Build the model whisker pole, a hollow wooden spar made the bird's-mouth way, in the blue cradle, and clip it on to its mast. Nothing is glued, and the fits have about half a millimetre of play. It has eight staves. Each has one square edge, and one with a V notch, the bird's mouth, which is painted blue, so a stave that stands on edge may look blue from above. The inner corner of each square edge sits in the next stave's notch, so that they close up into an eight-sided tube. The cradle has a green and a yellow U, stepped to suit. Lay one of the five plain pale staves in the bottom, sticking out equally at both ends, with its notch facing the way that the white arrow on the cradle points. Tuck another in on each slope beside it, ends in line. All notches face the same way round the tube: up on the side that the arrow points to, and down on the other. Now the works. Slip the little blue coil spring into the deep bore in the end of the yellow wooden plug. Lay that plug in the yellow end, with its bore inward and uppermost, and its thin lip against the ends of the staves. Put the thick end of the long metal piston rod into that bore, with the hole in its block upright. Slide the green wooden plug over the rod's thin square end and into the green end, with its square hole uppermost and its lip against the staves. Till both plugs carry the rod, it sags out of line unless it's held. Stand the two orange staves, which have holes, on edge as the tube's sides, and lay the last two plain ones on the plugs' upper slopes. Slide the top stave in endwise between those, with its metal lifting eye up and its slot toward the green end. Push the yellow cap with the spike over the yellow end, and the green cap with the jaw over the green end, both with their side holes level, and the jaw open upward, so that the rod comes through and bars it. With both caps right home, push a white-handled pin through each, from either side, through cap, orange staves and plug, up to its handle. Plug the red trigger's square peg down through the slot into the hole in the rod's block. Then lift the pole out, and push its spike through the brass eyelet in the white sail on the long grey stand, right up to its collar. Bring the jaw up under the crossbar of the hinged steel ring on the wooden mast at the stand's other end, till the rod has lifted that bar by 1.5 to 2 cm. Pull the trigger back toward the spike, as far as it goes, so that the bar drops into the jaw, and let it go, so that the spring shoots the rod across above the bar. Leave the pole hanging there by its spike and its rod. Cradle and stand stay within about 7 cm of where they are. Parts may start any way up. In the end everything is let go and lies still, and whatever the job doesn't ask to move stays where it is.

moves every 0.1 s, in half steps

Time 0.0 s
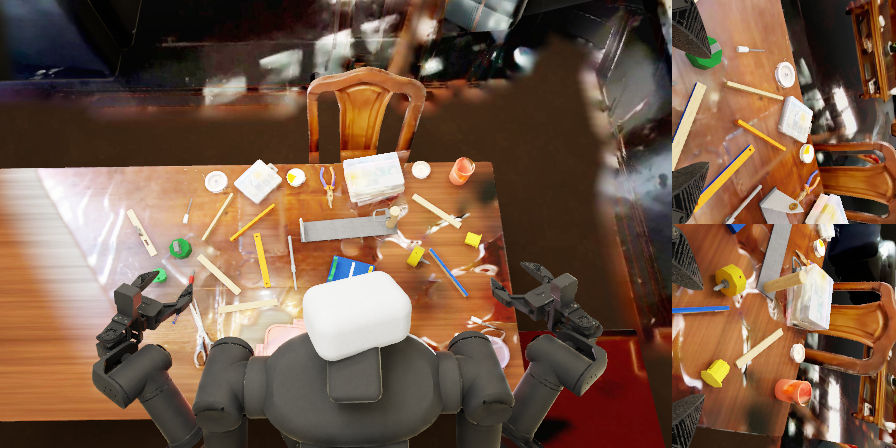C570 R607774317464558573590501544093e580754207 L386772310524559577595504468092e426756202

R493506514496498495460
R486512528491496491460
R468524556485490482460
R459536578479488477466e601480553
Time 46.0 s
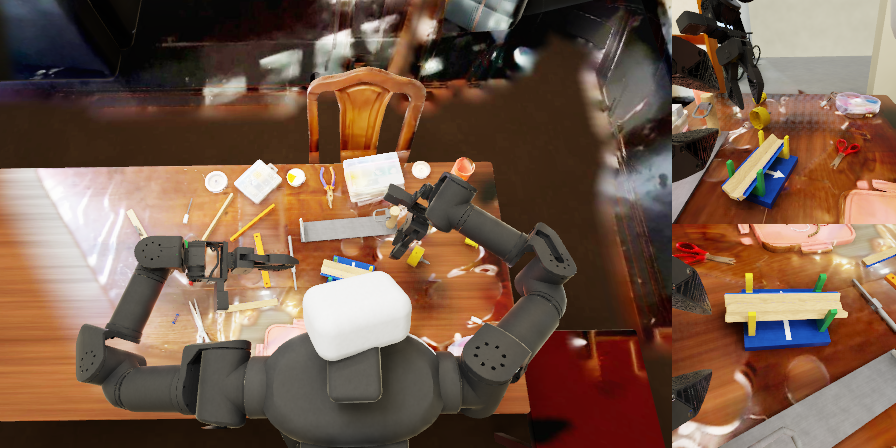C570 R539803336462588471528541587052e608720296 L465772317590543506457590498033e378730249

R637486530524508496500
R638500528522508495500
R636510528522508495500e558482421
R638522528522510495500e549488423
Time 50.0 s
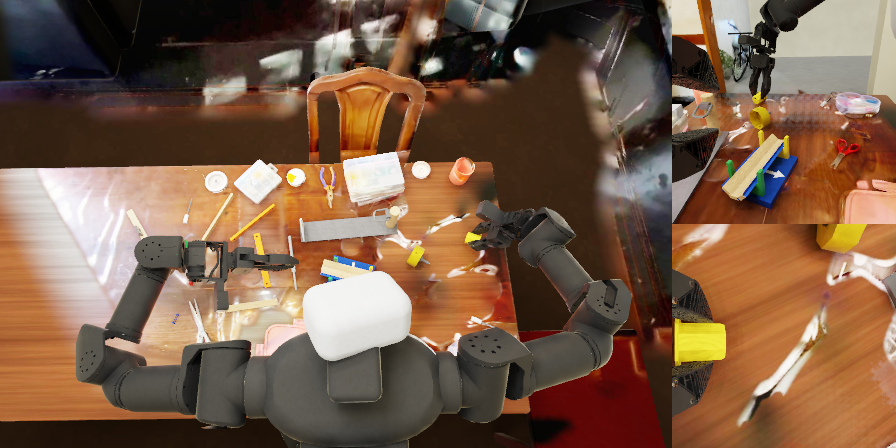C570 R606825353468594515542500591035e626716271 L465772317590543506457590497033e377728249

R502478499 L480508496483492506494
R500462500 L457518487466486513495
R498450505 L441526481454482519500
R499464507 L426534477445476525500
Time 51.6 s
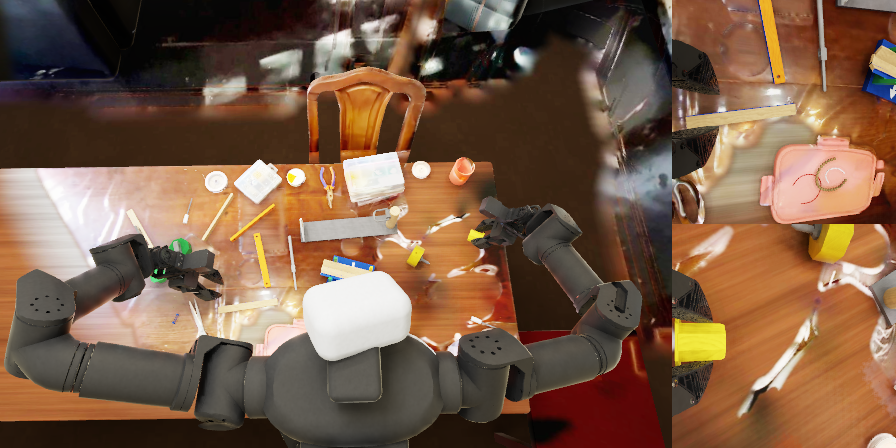C570 R606818353468594515542500591035e628712269 L408795302540591488507484402029e376667260

L427540474470450536500
L428540476474450536500
L428542476477448537500
L428544476480446538500
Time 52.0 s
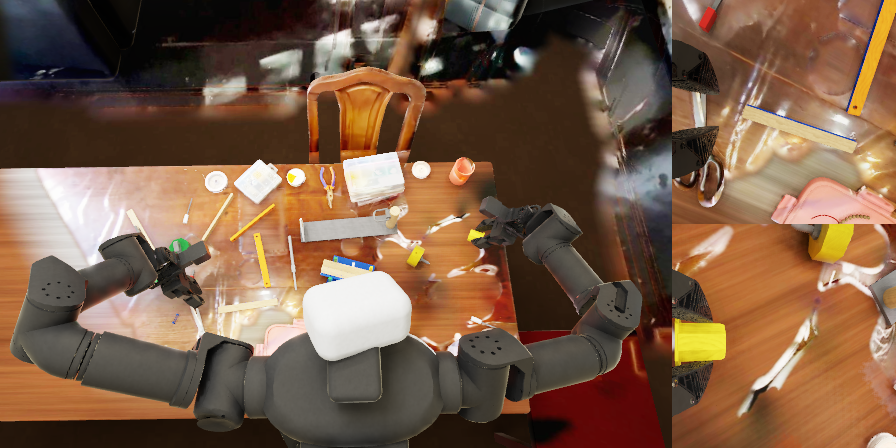C570 R606818353468594515542500591035e628712269 L394802298523596483544474414029e377667265

L427546480483446536500e487548515
L427548480488446536500e482562508
L431548483491444537500
L433544484492450536500
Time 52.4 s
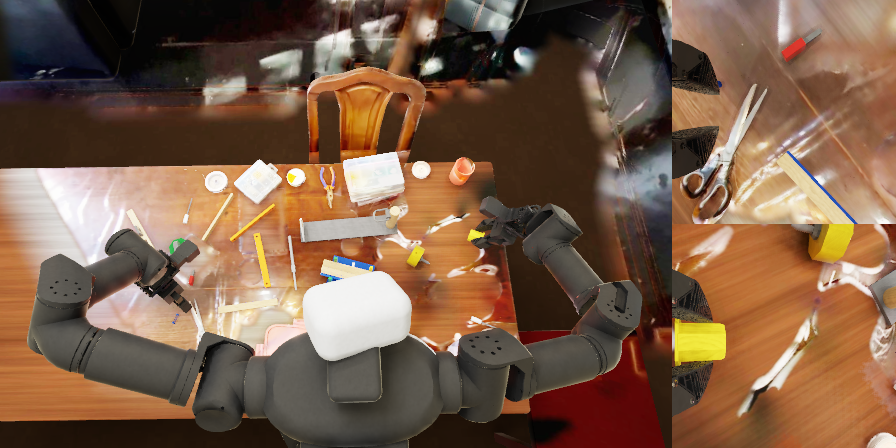C570 R606818353468594515542500591035e628712269 L376812293500597478583487446029e375678268

L439542486495454533500
L456532489497466523500
L468522493500478515500e497530503
L486512498501490506500e497518497
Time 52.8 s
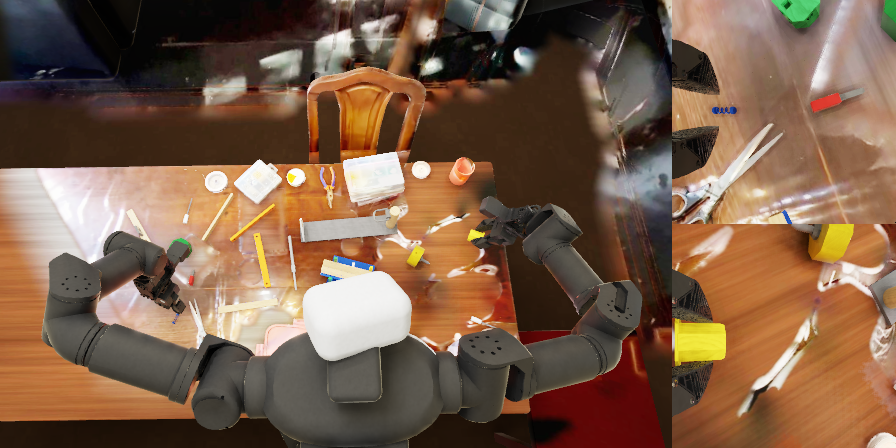C570 R606818353468594515542500591035e628712269 L368818291490596476594501465029e375685271

L499506498
L501500502
hold
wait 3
L498514495
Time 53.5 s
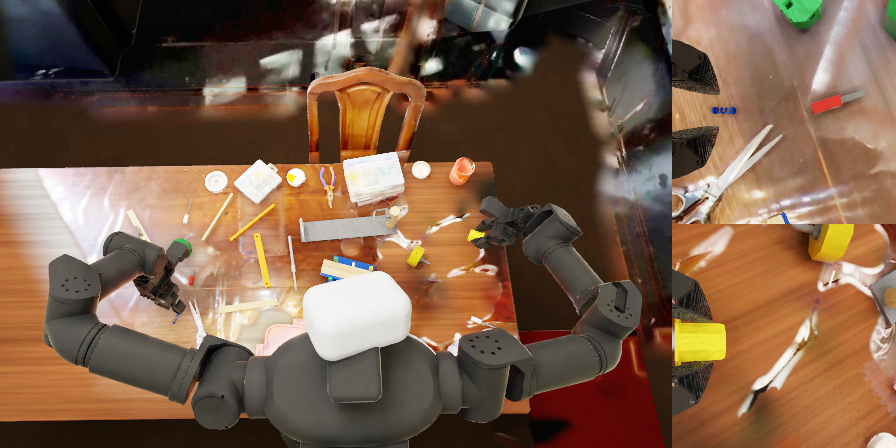C570 R606818353468594515542500591035e628712269 L367818291491596475594500465029e375686271

L497528493
L498536490
L498536490
L497530493
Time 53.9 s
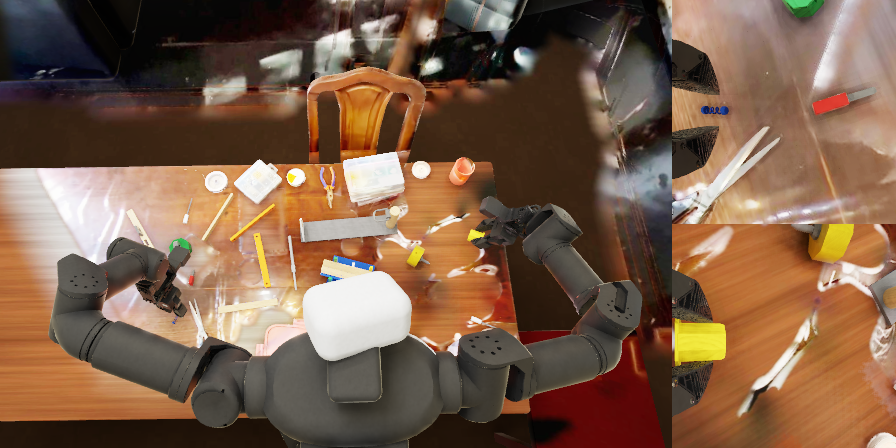C570 R606818353468594515542500591035e628712269 L367825289491596475594500466029e375689272

L497526493
L498518496
L501512497
L501506502
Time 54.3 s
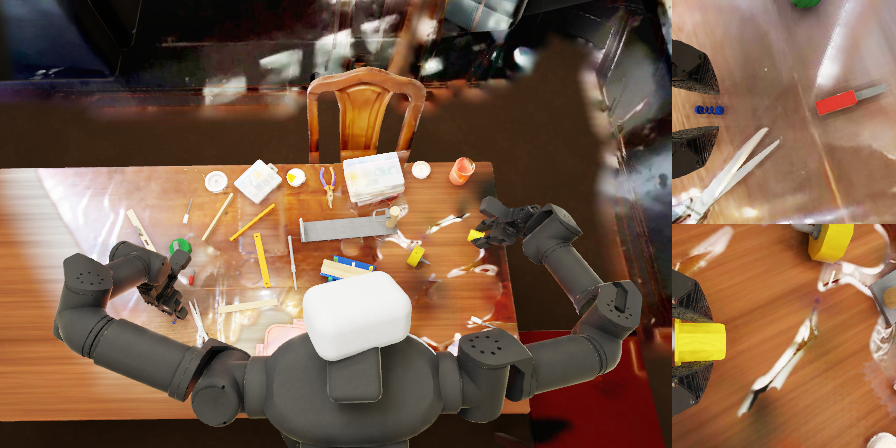C570 R606818353468594515542500591035e628712269 L366828288491596475594500466029e375691274

hold
hold
hold
hold
hold
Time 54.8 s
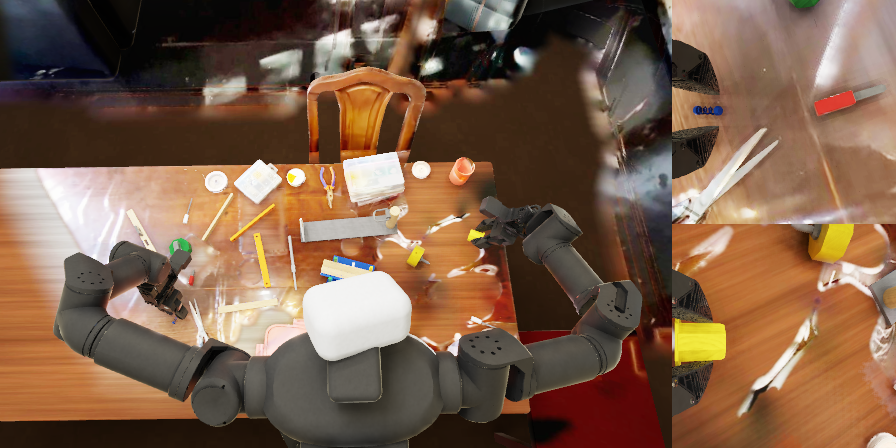C570 R606818353468594515542500591035e628712269 L366828288491596475594500466029e375691274

hold
hold
L500500500500500500471
L500500500500500500471
L500500500500500500480
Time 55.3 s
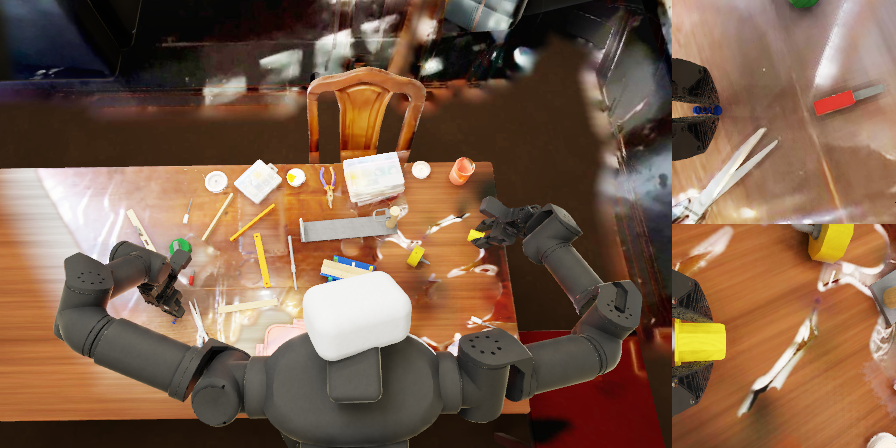C570 R606818353468594515542500591035e628712269 L366828288491596475594500466008e375691274

L500500500500500500493
L500500500500500500493
L500500500500500500493
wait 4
R485492496501502506490 L500494500
R467482491503502512490 L500490500
R436466481505504522490 L510474502501500497493
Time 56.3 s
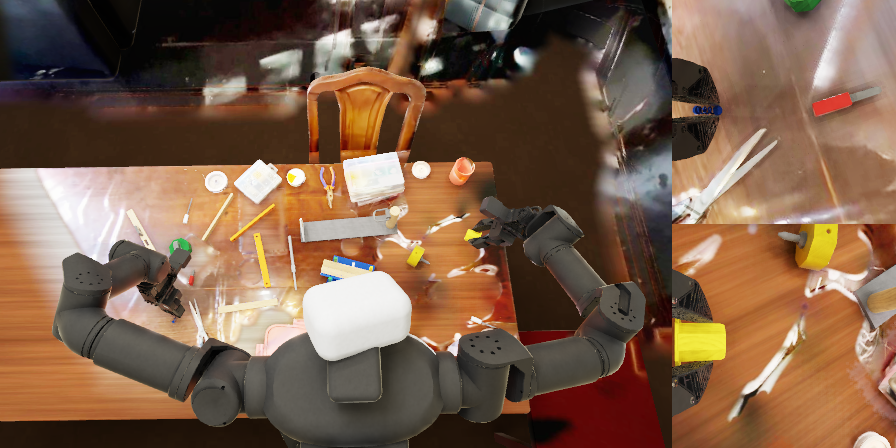C570 R601815352462591517544501590035e629710267 L367827288491597476594500466008e375690272

R410452471505504531490 L518460501502500495493
R391444464506504537490 L548450513507500486493
R384440462507506541490 L572446522509500476493
R382446457506504541490 L601446533514502467493
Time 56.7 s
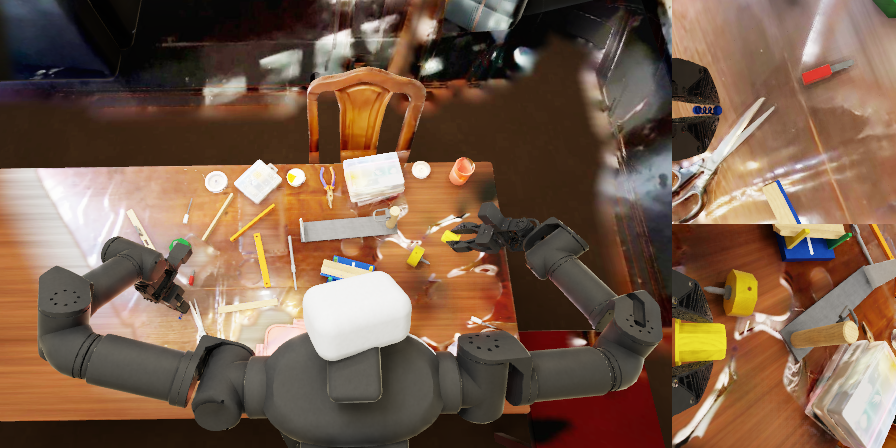C570 R578802347440576524546509588035e632705261 L377817291502598480593490465008e372686264

R381452455504504542490 L614448538517502464493e481506429
R375466451503504545490 L623450539518500461493e486504440
R372474450501504546490 L625452542520500462493
R369490448499502547490 L621452539520502462493
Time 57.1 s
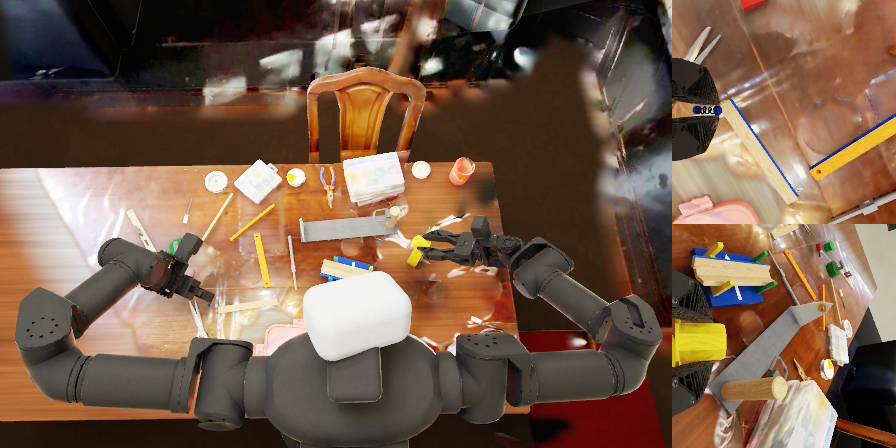C570 R552793339419552529544520588035e631706258 L402807300529595493588471462008e370685254

R365494449502502548490 L618452532518502463493
R364504447500500548490 L618456532519502465493
R367508448498500549490e462616493 L620456533519502465493
R376510453499500547490e451624485 L622458532520500462493
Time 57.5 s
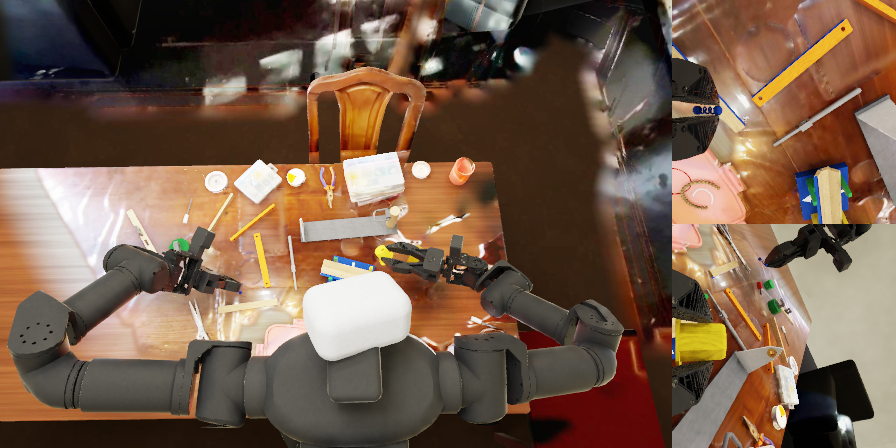C570 R525792330407520529535532588035e626723260 L426797308553585506578455456008e370683252

R386506457500502544490 L625460533520500462493
R416508470499500531490 L626464531520500462493
R444510477498498521490 L628462534522500461493
R476506491500500509490 L627464533523500463493
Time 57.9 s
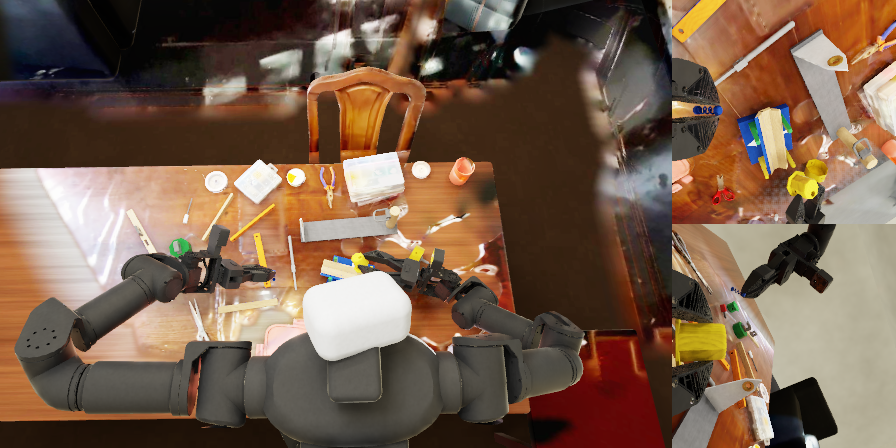C570 R510792325404501529527538588035e617739258 L450790316572566519565444448008e369692250

R490506493 L629464534523500463493
L631466533522498461493
L631466537524496461493
L631468537525496462493
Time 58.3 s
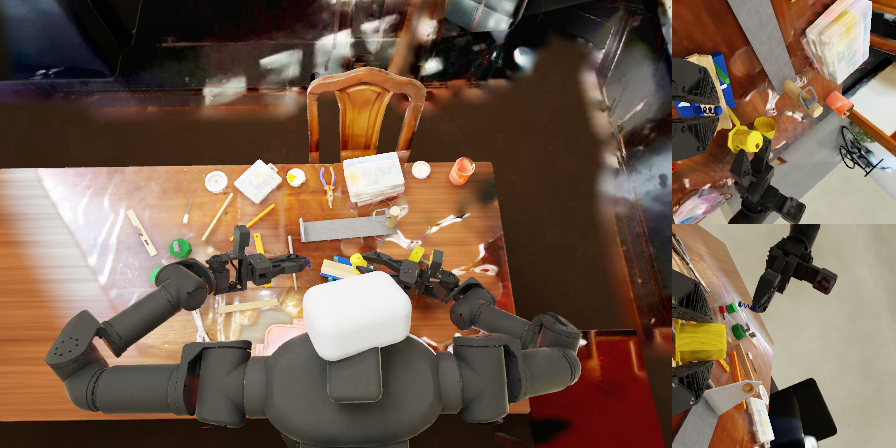C570 R509792325404501529527538588035e617740258 L476783324586542530551440438008e372715247

L630470535525496462493
L621470535521496464493
L611472531520494467493
L579478524515496476493e566590490
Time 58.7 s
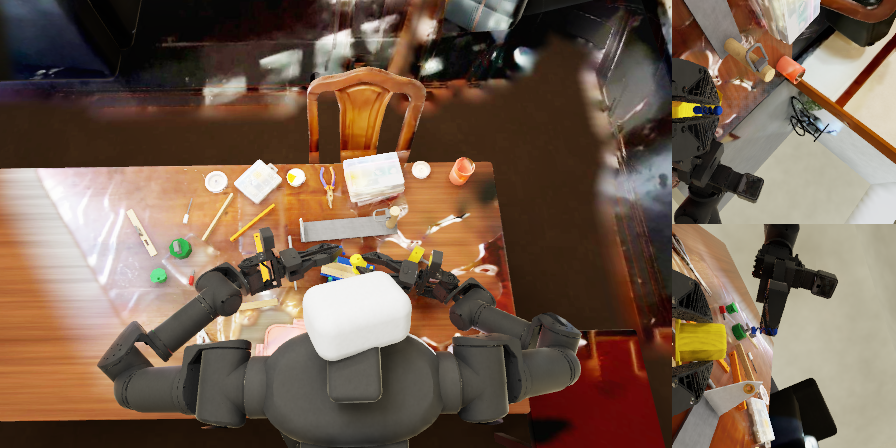C570 R509793325404501529527539588035e616740258 L498778330591516537539440430008e383739246

L556488512508498483493e551562492
L525494511504498494493
L510496502
hold
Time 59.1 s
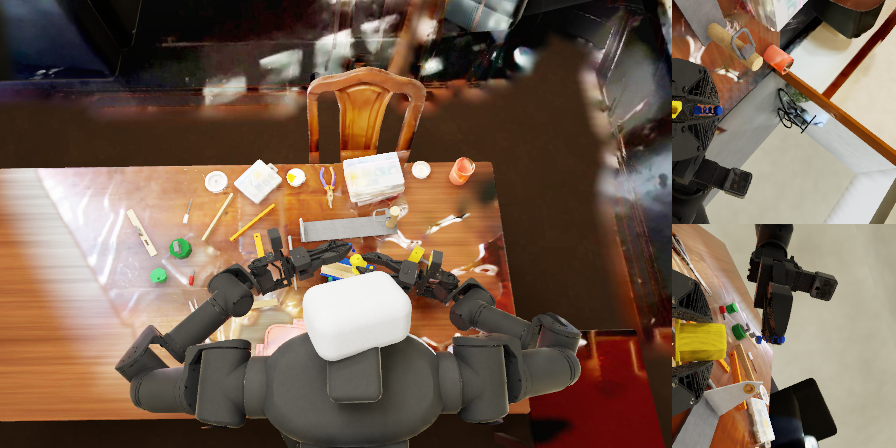C570 R509793325404501529527539588035e616740258 L503777332592511538537440429008e389746245

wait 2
L506508495
L509514491
L512522488
L513526485497500499493
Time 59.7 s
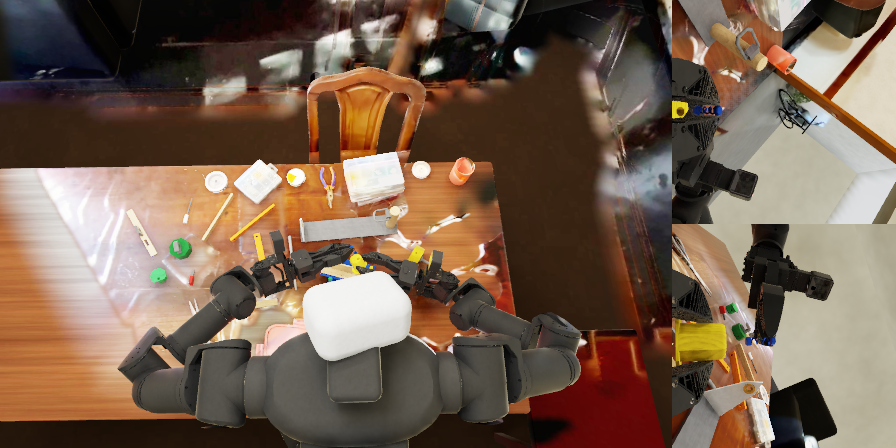C570 R509793325404501529527539588035e616740258 L504779331592511538537441428008e390747244

L513522485
L510514489
L506510493
L506510493
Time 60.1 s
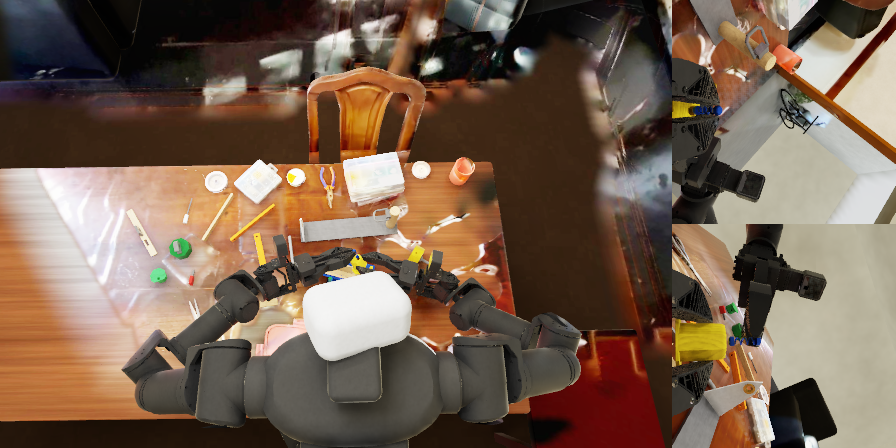C570 R509793325404501529527539588035e616740258 L506783329592511538537440429008e391749243

L506510493
L506508493
L504508494
L506510493
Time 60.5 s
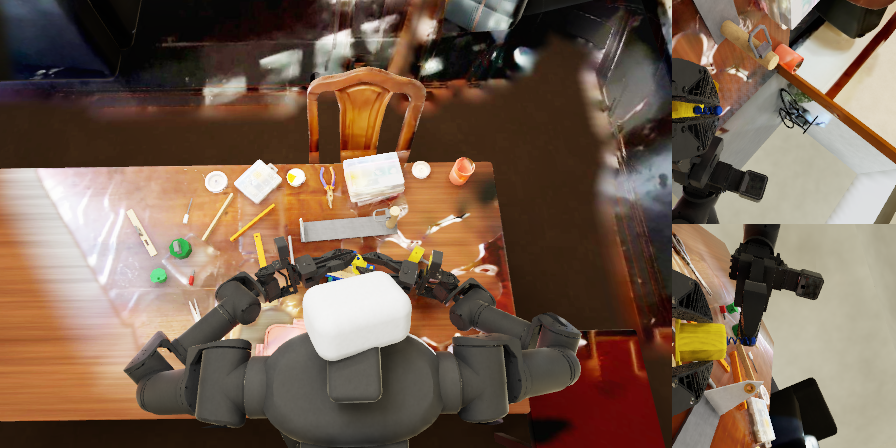C570 R509793325404501529527539588035e616740258 L506784328592511538537440429008e392749243

L507514490
L507512490
L506512493
L506510493
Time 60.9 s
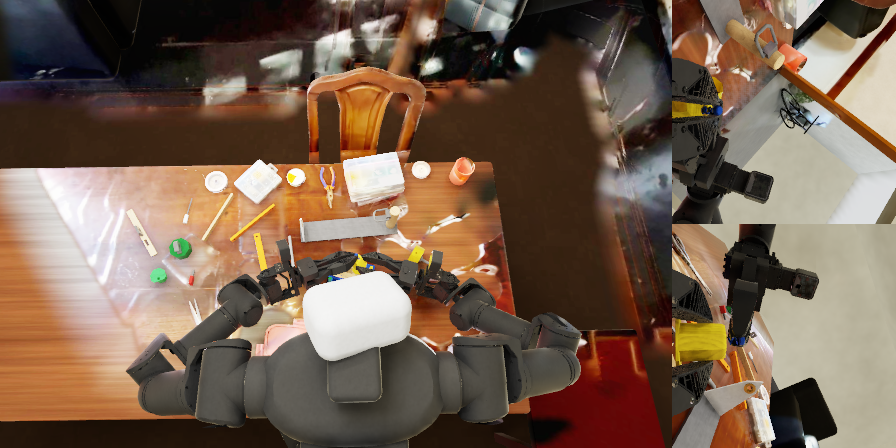C570 R509793325404501529527539588035e616740258 L507787326592511538537440429008e393750242

L505508496
L503504497
hold
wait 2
L500500500500500500514
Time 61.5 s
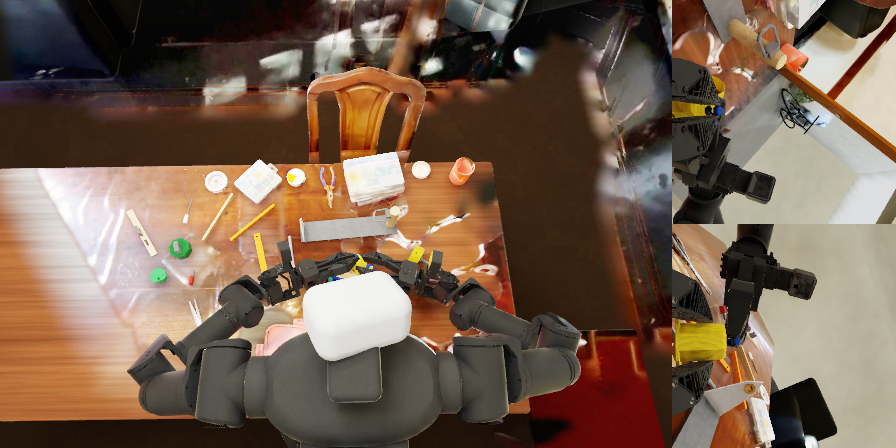C570 R509793325404501529527539588035e616740258 L508787326592511538537440429008e393750242

L500500500500500500510
L500500500500500500508
hold
hold
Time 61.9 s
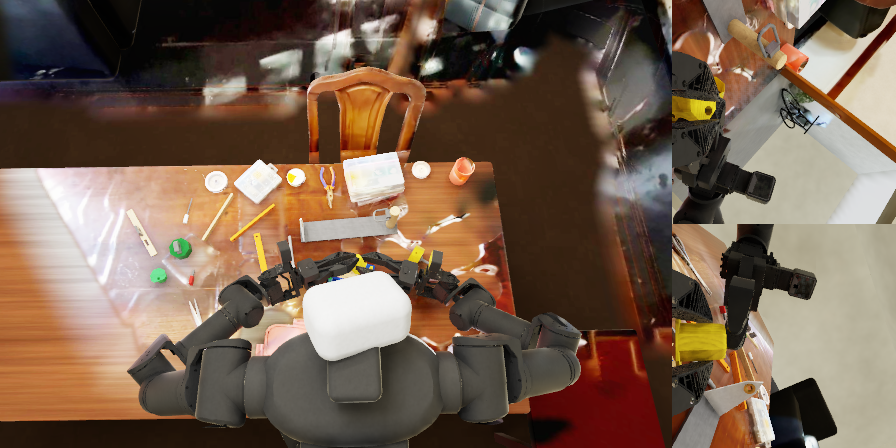C570 R509793325404501529527539588035e616740258 L508787326592511538537440429016e393750242

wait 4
L495500498
L489498496
L475496489
L465494485
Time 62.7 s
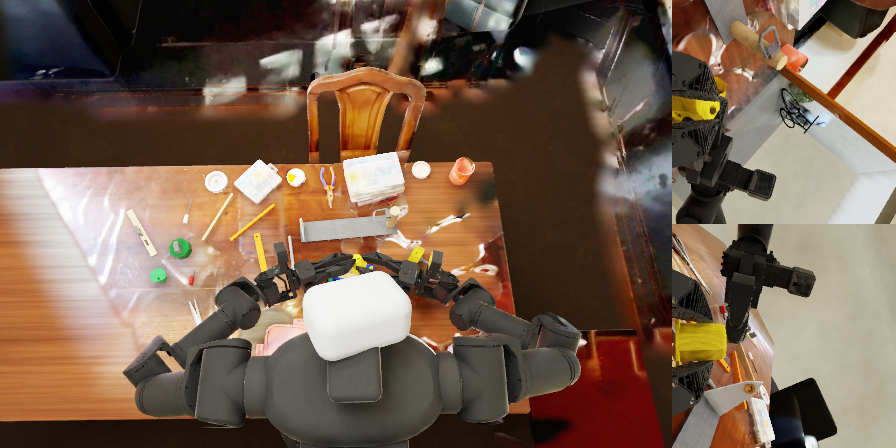C570 R509793325404501529527539588035e616740258 L505787325592511538537440429016e391748241

L459496483
L460496485
L476498491
L492500497
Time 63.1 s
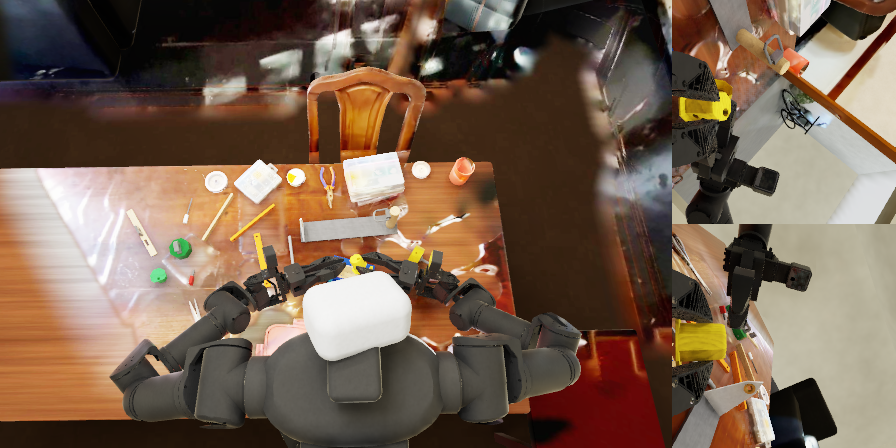C570 R509793325404501529527539588035e617740258 L499787322592511538537440429016e387744239

hold
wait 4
R504502498500498489490 L500486500
R507504497500498480490 L500472500
R518504492503494463490 L500458500
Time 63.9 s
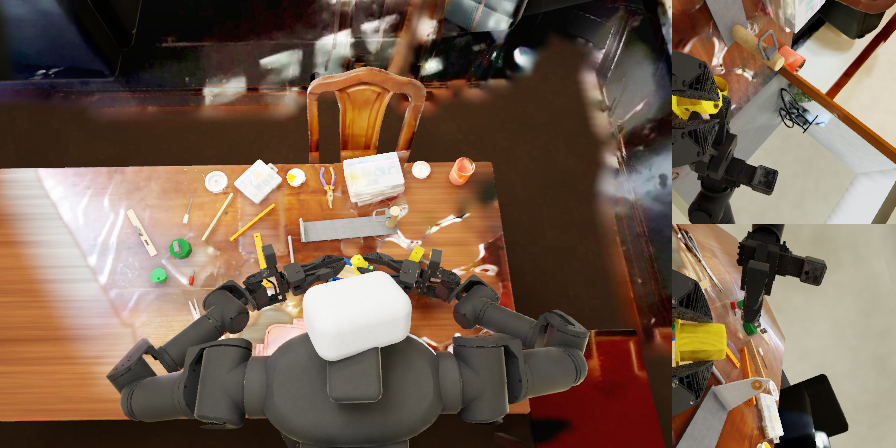C570 R510794324405511528530536588035e620735258 L499782322592511539537440429016e386742239

R521510484503490448490 L499450498
R528510485503488439490 L499452498
R527510483503484435490 L499462498
R529520487503480435490 L499482498
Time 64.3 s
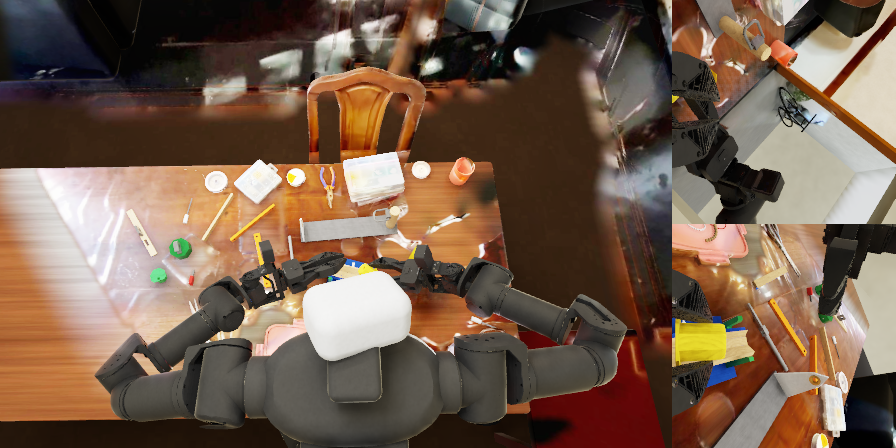C570 R517801319417553518534522591035e627720262 L499774322592511538537440429016e382738240

R526524490504480437490
R524532494502480442490
R514532496501480449490e464548551
R507524501501486464490e464546543
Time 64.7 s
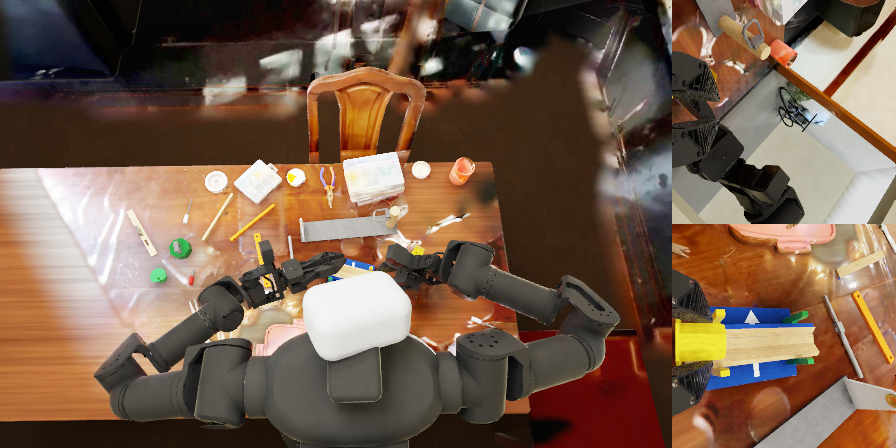C570 R523809316443581509529510595035e624722269 L498773322592511538537440429016e382738240

R498510501502490479490
R503506503500494489490
hold
R503502503
